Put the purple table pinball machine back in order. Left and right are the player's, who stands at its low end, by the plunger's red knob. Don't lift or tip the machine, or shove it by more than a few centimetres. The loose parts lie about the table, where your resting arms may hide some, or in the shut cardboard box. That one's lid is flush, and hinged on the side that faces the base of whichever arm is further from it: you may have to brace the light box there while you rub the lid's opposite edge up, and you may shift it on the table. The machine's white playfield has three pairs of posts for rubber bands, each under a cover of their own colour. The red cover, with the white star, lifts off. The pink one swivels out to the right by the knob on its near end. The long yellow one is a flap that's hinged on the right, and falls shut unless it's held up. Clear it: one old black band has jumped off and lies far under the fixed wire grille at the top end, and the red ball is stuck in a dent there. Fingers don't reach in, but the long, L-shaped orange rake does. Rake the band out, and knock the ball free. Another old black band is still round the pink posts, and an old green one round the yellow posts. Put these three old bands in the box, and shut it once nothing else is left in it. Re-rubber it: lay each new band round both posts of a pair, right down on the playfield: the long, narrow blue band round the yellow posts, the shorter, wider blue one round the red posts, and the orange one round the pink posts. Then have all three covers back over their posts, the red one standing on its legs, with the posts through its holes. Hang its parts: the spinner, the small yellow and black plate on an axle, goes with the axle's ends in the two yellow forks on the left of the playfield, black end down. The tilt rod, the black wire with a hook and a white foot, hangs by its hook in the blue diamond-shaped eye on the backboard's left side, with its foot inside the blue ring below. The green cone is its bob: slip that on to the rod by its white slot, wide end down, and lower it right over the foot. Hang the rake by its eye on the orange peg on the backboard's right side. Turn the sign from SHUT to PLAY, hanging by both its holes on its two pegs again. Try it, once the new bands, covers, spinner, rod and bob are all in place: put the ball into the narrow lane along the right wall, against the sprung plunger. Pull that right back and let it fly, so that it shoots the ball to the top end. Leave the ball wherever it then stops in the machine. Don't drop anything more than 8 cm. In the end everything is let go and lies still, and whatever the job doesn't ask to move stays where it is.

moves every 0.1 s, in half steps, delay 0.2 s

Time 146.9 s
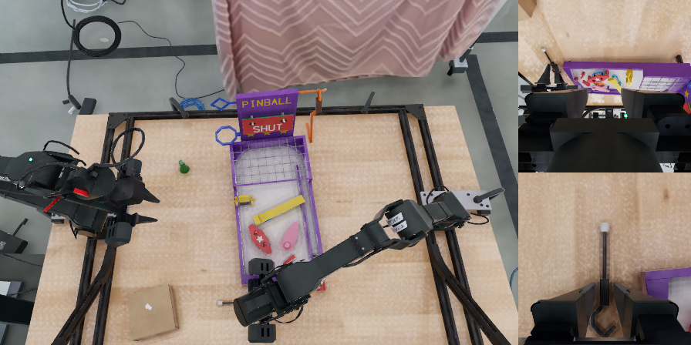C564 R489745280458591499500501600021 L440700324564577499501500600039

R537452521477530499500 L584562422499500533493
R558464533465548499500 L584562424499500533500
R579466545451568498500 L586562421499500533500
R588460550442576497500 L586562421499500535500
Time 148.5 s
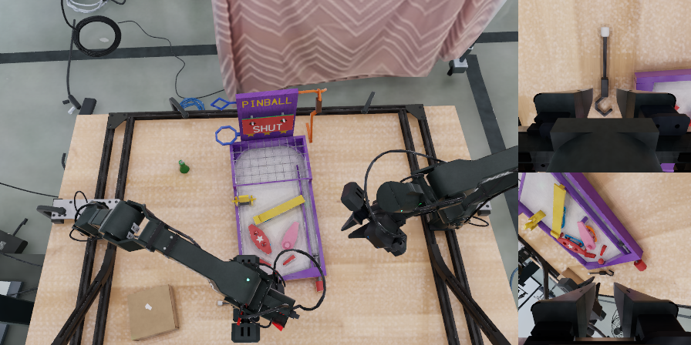C564 R548707316435574485565544438021 L488738280500600500501500600029

R586460554446576497500
R579462549451568500500
R556472536467548501500
R535482521480530500500
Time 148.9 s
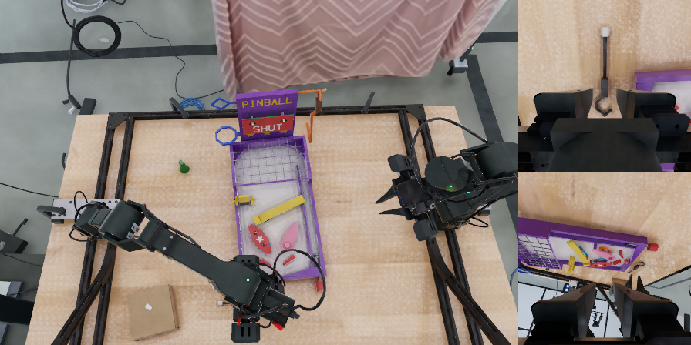C564 R566698328430571495519512403021 L488737280500600500501500600029

R514492509492512500500
R505496503
hold
hold
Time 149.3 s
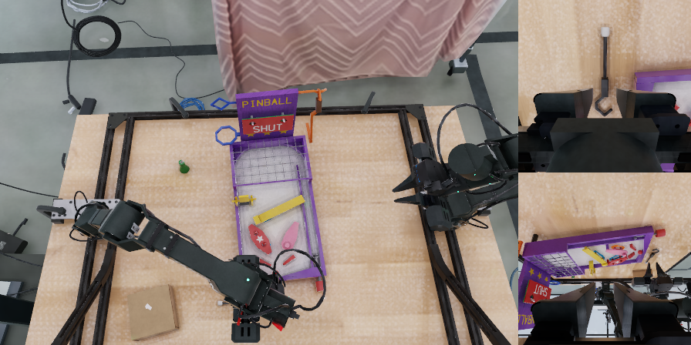C564 R573695332428570499500499400021 L488737280500600500501500600029

hold
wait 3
L504512501
L506524501
L511536502
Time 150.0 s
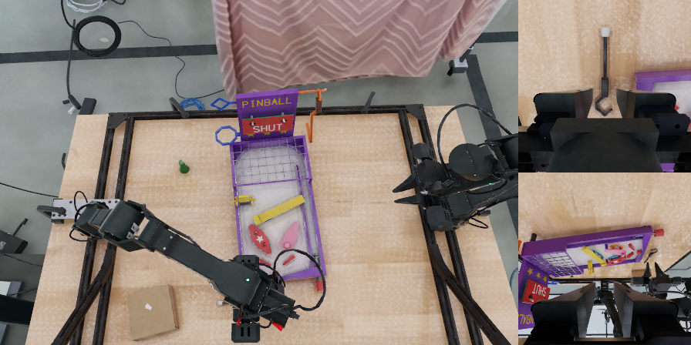C564 R573694331428570499501499400021 L489738280500600500501500600029

L511542502
L506534501
L502524500
L500512500
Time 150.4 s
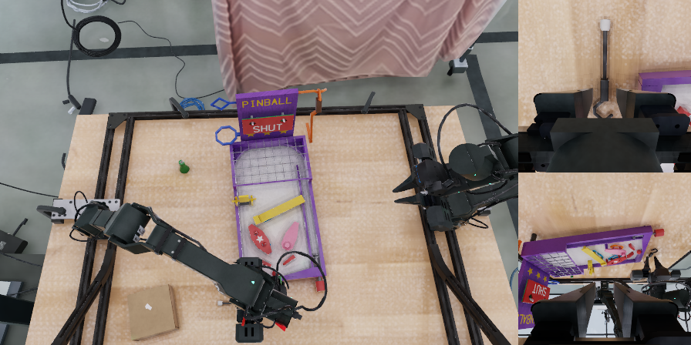C564 R573694331428570499501499400021 L490744281500600500500500600029

L500504500
hold
hold
L500500500500502502492
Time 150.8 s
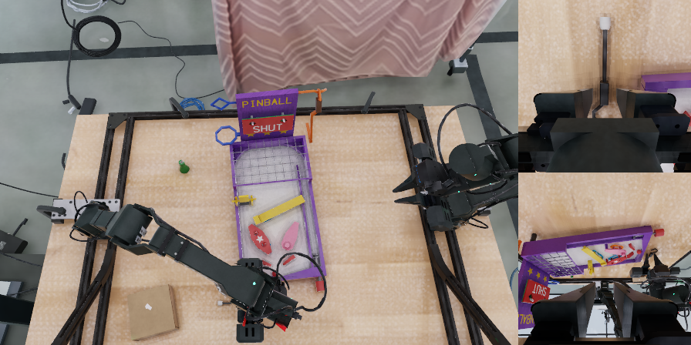C564 R573694331428570499501499400021 L490746281500600500500500600029

L500500500500502502492
L500500500500500500484
L500502502500500500486
L500502502500500500489
L500500500500500500492
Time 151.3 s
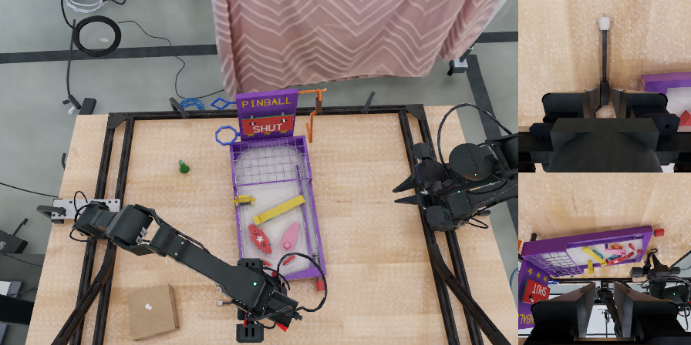C564 R573694331428570499501499400021 L490746281500600500501500600017

L500500500500500500495
L500500500500500500495
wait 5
L500482500
L500464500
L498450511501500496491
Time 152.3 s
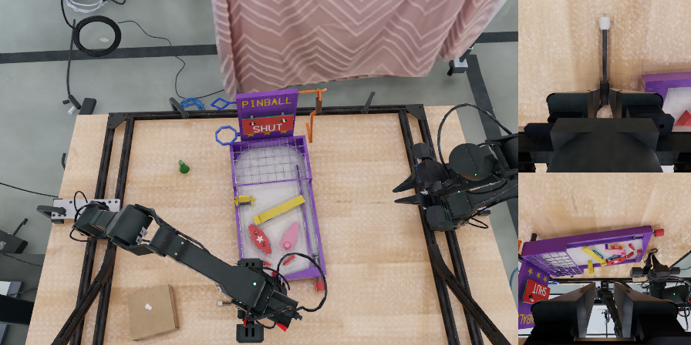C564 R573694332428570499501499400021 L490746280500600500501500600010

L496446519500500490490
L492454551501498475490
L485464577503498465490
L482460602503498453490
